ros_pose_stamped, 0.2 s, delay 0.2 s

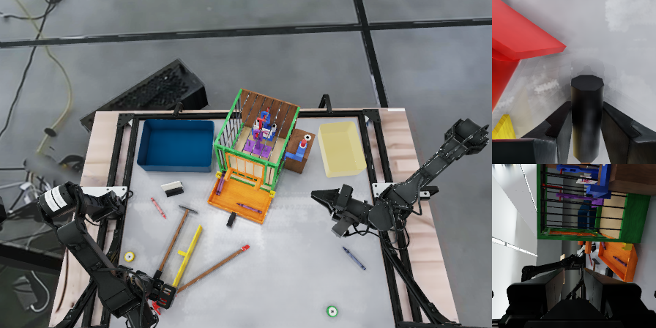R -11 -190 191, 43 89 -15, 1 -17 -98, 26. L -231 295 15, 14 -6 -99, 36 93 -1, 20. Camera -277 -1 1026, 40 1 -92, -1 -100 -1
right_pose: {position: {x: -0.0114, y: -0.1901, z: 0.1908}, orientation: {x: -0.747, y: 0.137, z: -0.171, w: 0.628}}
right_gripper: {position: 0.0258}
left_pose: {position: {x: -0.2309, y: 0.2949, z: 0.0151}, orientation: {x: 0.184, y: 0.980, z: -0.019, w: 0.076}}
left_gripper: {position: 0.0198}

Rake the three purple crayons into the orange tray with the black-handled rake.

right_pose: {position: {x: -0.0113, y: -0.1901, z: 0.1908}, orientation: {x: -0.747, y: 0.137, z: -0.171, w: 0.628}}
right_gripper: {position: 0.0263}
left_pose: {position: {x: -0.2297, y: 0.2952, z: 0.0125}, orientation: {x: 0.185, y: 0.980, z: -0.016, w: 0.075}}
left_gripper: {position: 0.0365}
